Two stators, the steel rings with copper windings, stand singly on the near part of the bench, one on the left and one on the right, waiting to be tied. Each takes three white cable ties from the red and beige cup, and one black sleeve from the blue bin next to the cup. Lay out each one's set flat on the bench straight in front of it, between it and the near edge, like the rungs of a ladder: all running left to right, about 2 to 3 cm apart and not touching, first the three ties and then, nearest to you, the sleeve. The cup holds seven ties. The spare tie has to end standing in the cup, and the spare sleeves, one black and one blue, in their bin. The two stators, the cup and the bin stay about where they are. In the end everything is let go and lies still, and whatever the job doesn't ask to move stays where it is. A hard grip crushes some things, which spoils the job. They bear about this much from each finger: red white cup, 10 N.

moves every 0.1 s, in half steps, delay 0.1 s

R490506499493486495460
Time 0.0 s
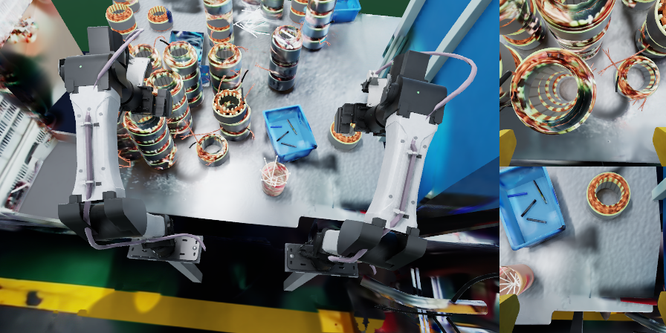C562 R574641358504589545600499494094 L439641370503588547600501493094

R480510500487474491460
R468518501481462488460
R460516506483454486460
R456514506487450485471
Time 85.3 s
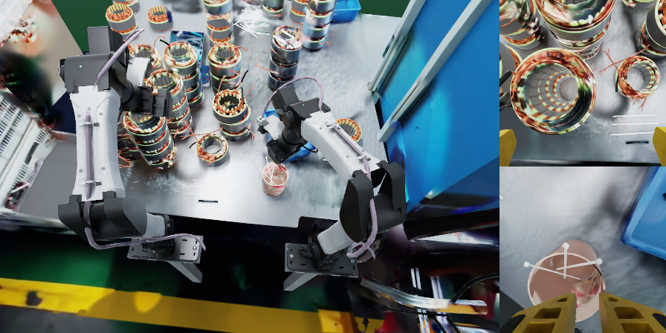C562 R525683358485598514571501570014 L439641370503588547600501493094

R470488475511456507500
R474490476511462505500
R478490480511466505500
R478490480511466505500
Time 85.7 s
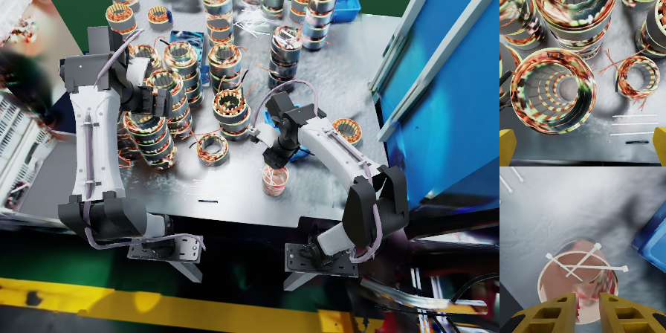C562 R521684355483597515556497583014 L439641370503588547600501493094

R482488482509470505500
R482488484510470503500
R480488482512466503500
R482488484512468503500
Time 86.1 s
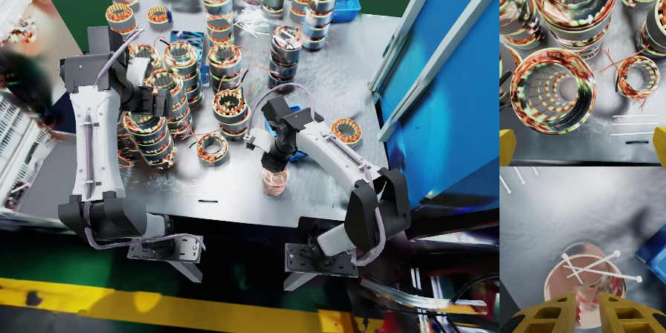C562 R518685353482597515543494590014 L439641370503588547600501493094

R489488487510478503500
R495488492506486503500
R497488494504492504500
R498486496505494506500
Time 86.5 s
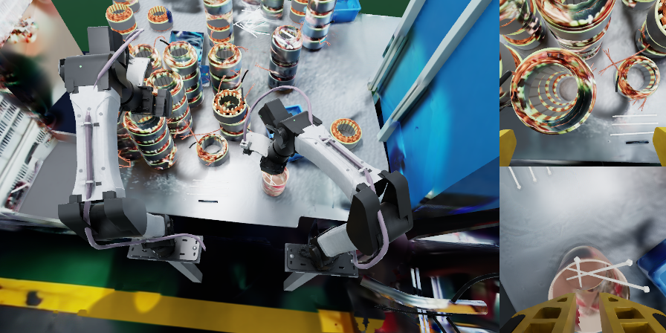C562 R517685352481597516536492593014 L439641370503588547600501493094

R498486496505496506500
R498486496505496506500
R498490496502498504500
R496494496
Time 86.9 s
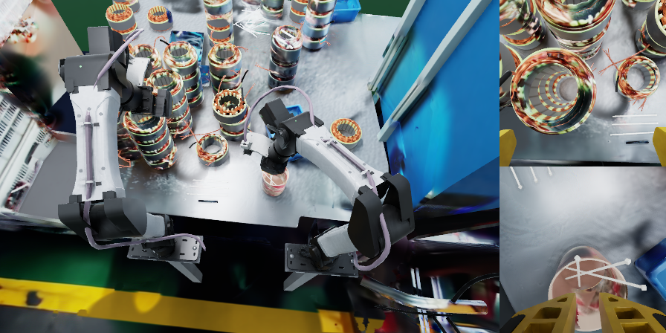C562 R517683352480596518535490593014 L439641370503588547600501493094

R496498496
R496498498
R498500498
R498500498
hold
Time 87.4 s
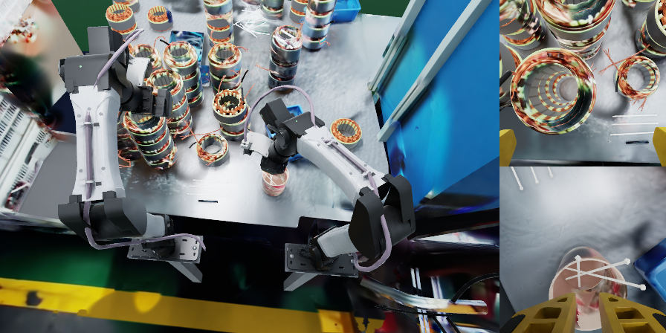C562 R517683352479596518534490593014 L439641370503588547600501493094

hold
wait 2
R486504501498494498500
R470508505496488496500
R470522505489488495500
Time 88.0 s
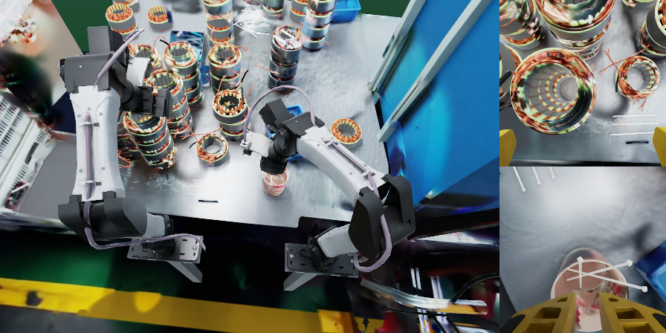C562 R516684351479596516532491594014 L439641370503588547600501493094

R477530510487492493500
R485526509489496493500
R487520511493498495500
R489514511493498495500
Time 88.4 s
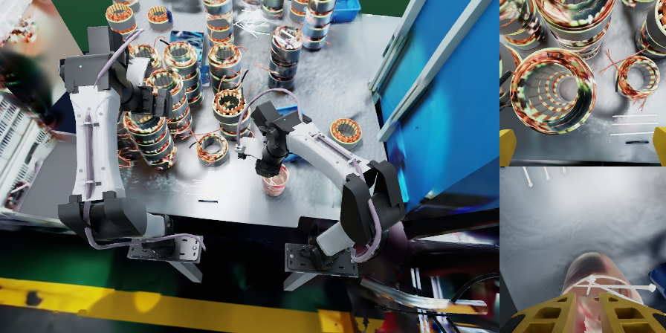C562 R514689350482598508529497596014 L439641370503588547600501493094

R489512511496498496500
R489512511496498496500
R489508511
R489510513496498496495
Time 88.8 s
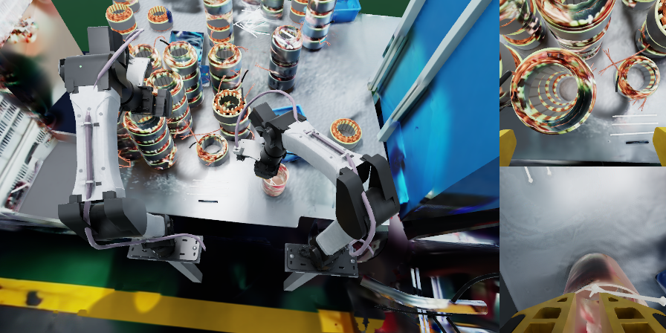C562 R514692350484599505529500596014 L439641370503588547600501493094

R489510513496498496495
R489508513
R491502511
R491498509
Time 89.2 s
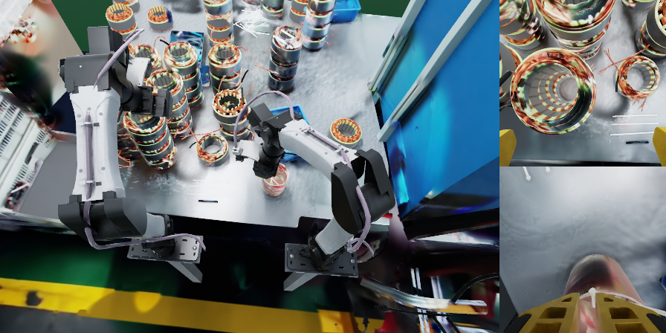C562 R513694351486599503529501596009 L439641370503588547600501493094

R491498511
R491498511
R491498511
R493498507
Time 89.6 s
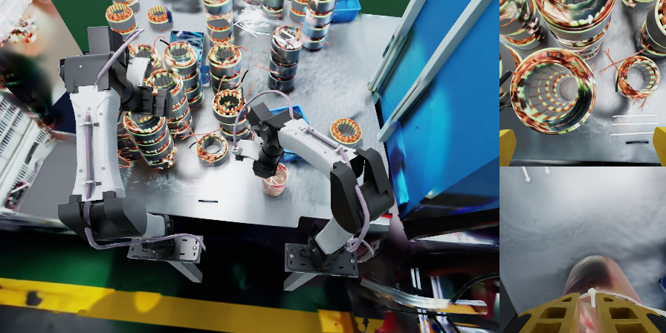C562 R513694351486599503528501596009 L439641370503588547600501493094

R496500504
hold
hold
hold
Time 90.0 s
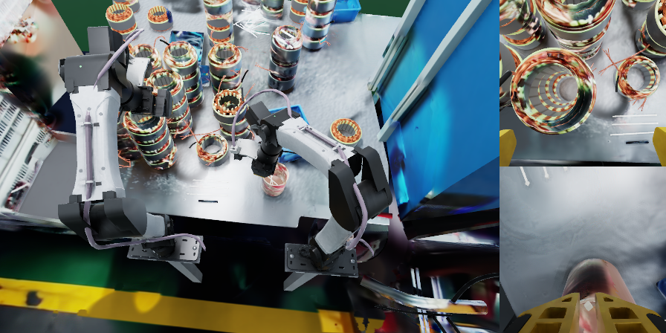C562 R512694352486599503528501596009 L439641370503588547600501493094

hold
hold
R500500500500500500492
R502500500500500500492
hold
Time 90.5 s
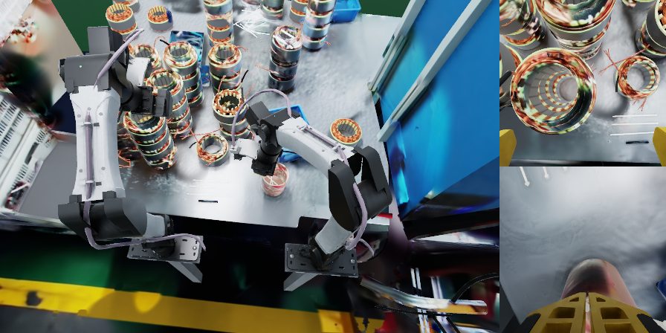C562 R512694352486599503528501596000 L439641370503588547600501493094

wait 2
R491486509504502502500
R480472520508502503500
R464442525511502505500
R456422524508502503500
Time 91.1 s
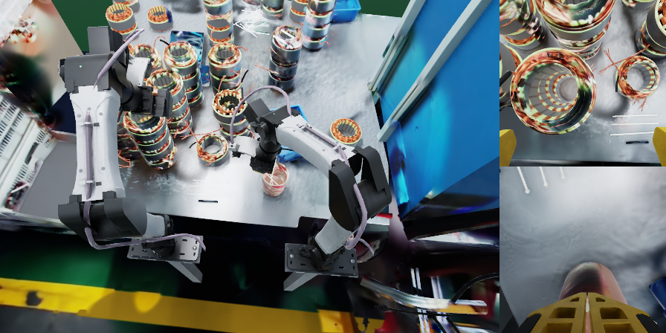C562 R509689354484598506526499596000 L439641370503588547600501493094

R448402525506504503500
R446394525504504504500
R476412526504504498500
R506434526503504494500
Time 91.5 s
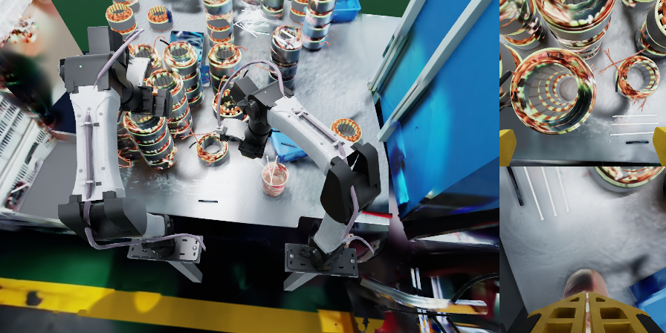C562 R501671358482598507525498597000 L439641370503588547600501493094

R518468518503504492500
R514488517504504496500
R513502513504504496500
R513504511502504496500
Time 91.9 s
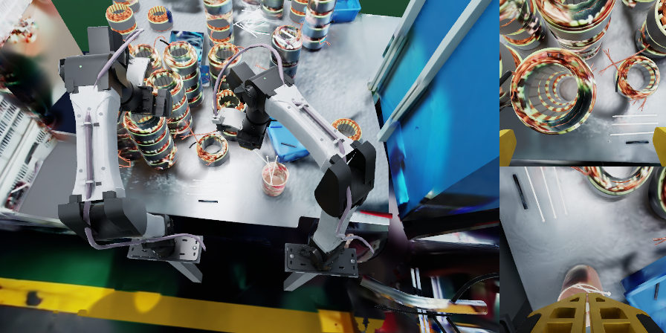C562 R501667358484598507525497597000 L439641370503588547600501493094

R513504509502504496500
R513504509
R511502507
R507502505
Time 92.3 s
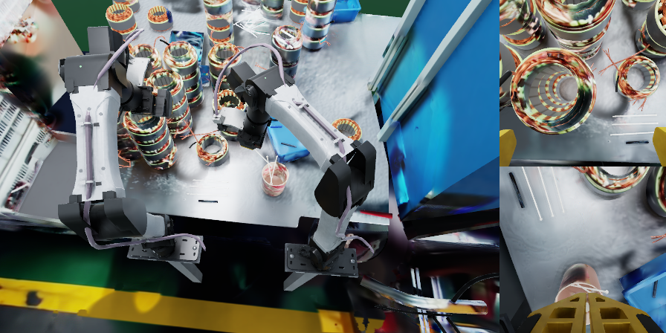C562 R502667359485598508526496596000 L439641370503588547600501493094

R504502502
hold
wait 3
R529498505499498494500
R559496511501496490500
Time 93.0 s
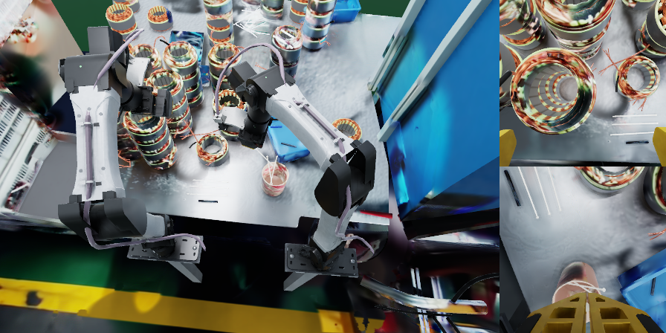C562 R504667360486599508527496596000 L439641370503588547600501493094

R557494513503496490500
R561498512505492489500
R569502508505490489500
R583506506505490488500
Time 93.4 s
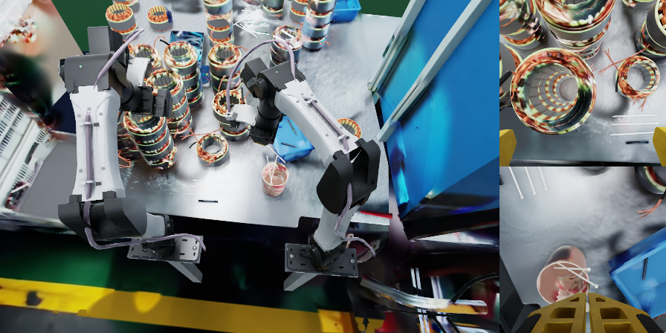C562 R514668363492599507526495596000 L439641370503588547600501493094

R591508502505488488500
R588510500505486486500
R589512502507484485500
R560508502507486489500
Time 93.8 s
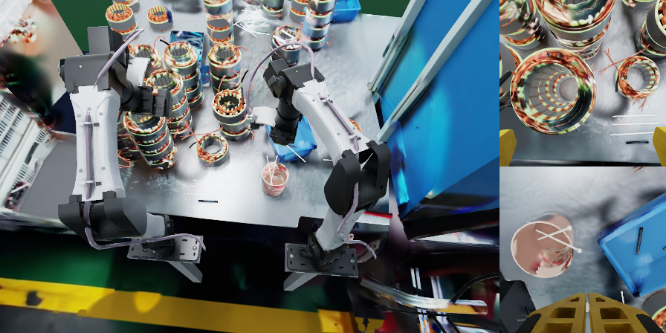C562 R529671365499600507523494597000 L439641370503588547600501493094

R560510500507486489500
R566514502507486489500
R580520501505488486500
R562514498505490488500
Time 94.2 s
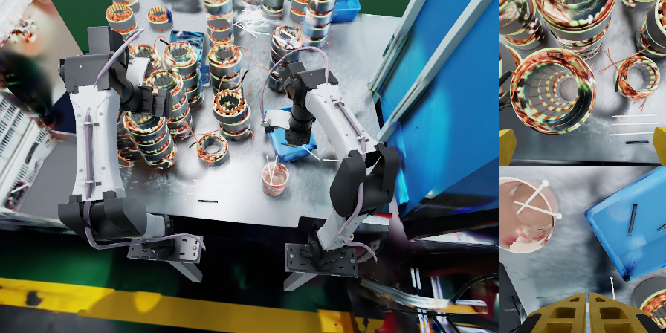C562 R540675366504600508520491598000 L439641370503588547600501493094

R560516498505488488500
R566520500505488488500
R580526501505488486500
R560518497503488488500
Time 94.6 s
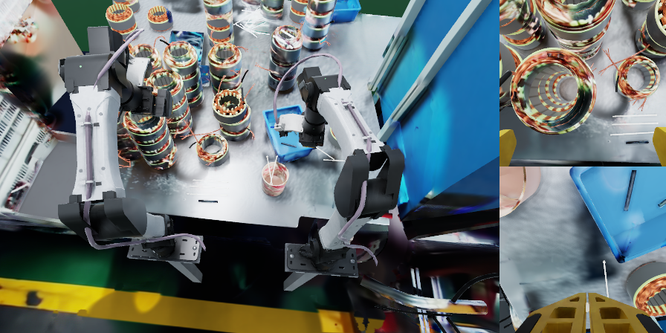C562 R551679368510599510517489598000 L439641370503588547600501493094

R556520495503486488500
R560526498505486488500
R574534499505488486500
R556524495503490488500
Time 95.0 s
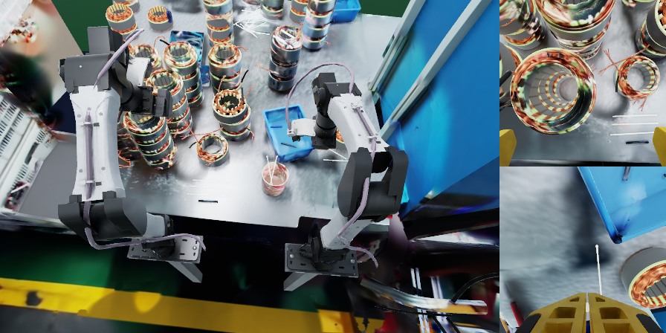C562 R562685369515598512513486598000 L439641370503588547600501493094

R554526493501488488500
R556534499503488490500
R566542498501490488500
R562554494499490488500
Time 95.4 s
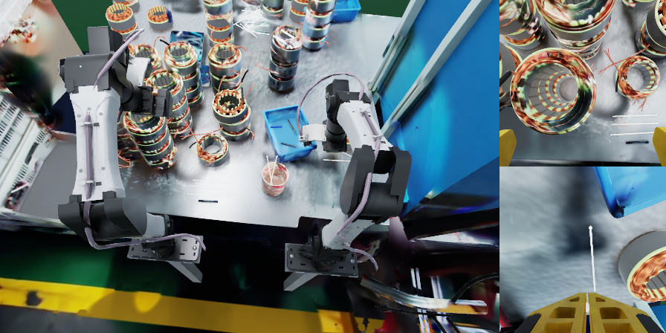C562 R572690371519597515509483598000 L439641370503588547600501493094

R554566493497488488500
R539564488495490490500
R517568484491492493500
R501566486492494497500
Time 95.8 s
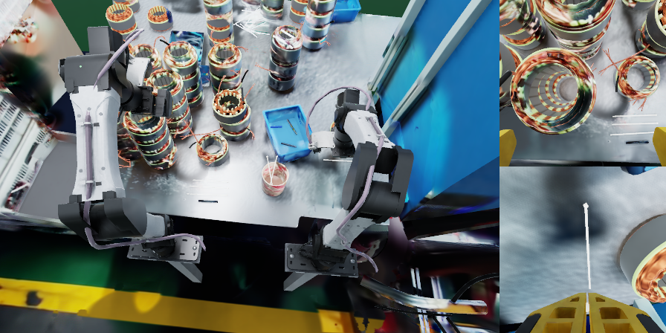C562 R579699372523596517505481598000 L439641370503588547600501493094

R493566487494496499500
R491548485494496499500
R491540485494498499500
R491536491
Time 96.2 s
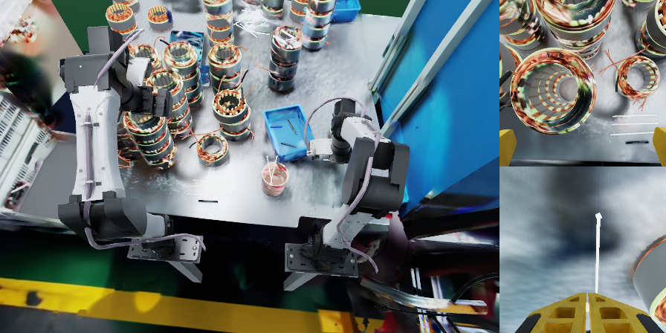C562 R580706371524596516505482598000 L439641370503588547600501493094

R489540491
R489538487
R487532487
R487530489
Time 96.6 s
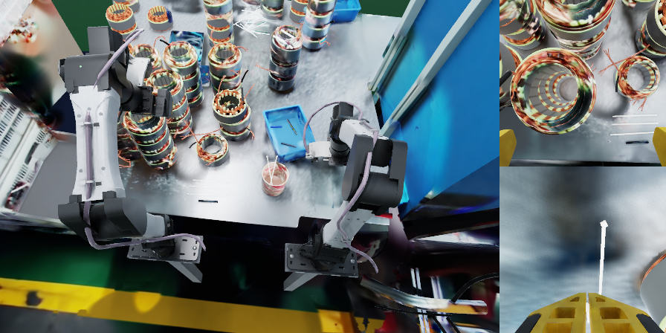C562 R580710371524596516505483598000 L439641370503588547600501493094

R485530489
R485532489
R485526487
R485520489
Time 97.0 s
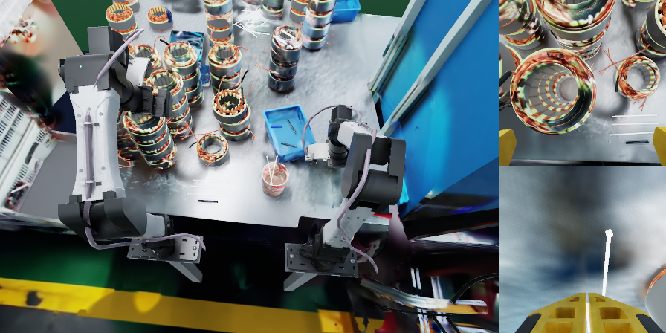C562 R580713371524596516505483598000 L439641370503588547600501493094

R487514489
R487514491
R487514491
R487512491
R489510491
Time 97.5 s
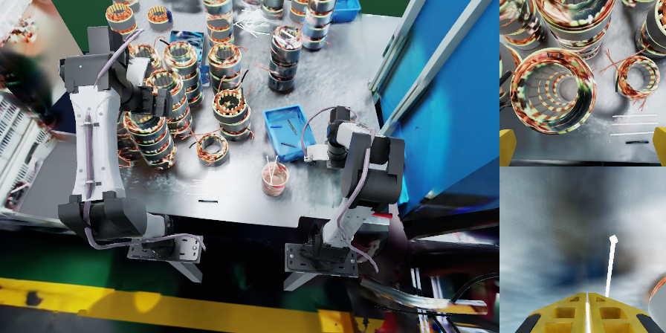C562 R578714370524596515504484599000 L439641370503588547600501493094

R493506495
R498502498
hold
hold
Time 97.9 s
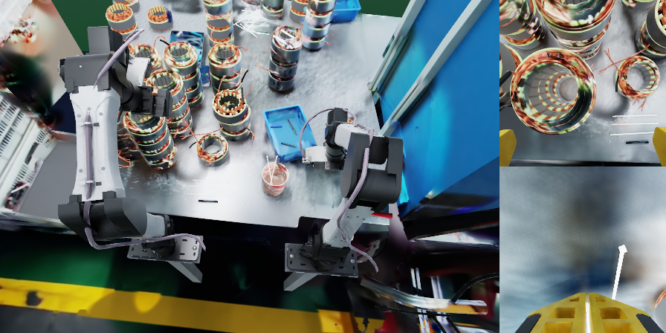C562 R578715370524596514504484599000 L439641370503588547600501493094

hold
R500500500500498500514
R500500500500498500514
R500500500500498500510
hold
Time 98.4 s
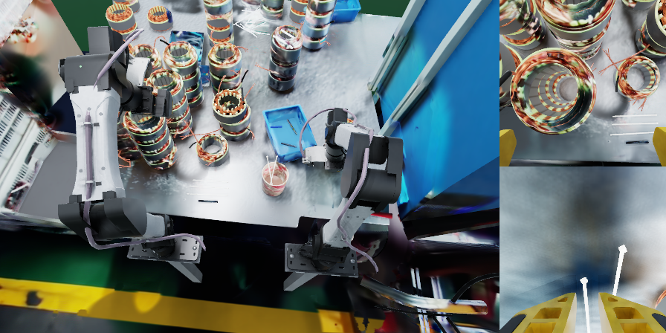C562 R578715370524596514504484599014 L439641370503588547600501493094

hold
hold
R500486504506500499500
R501472510510500499500
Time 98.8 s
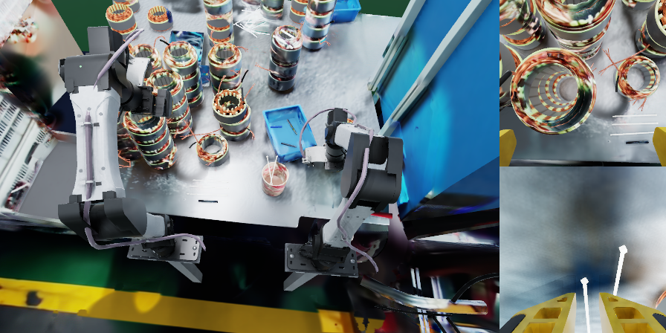C562 R578715370524596515504484599014 L439641370503588547600501493094

R490454505515508511500
R478436500520518524500
R459424494525528534500
R443424491524536540500
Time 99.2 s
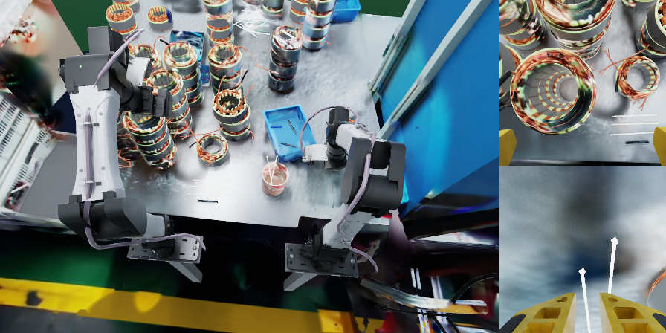C562 R575709369520596519510479597014 L439641370503588547600501493094

R429426488522540542500
R419428487520544544500
R407426489522544544500
R404426487520546546500
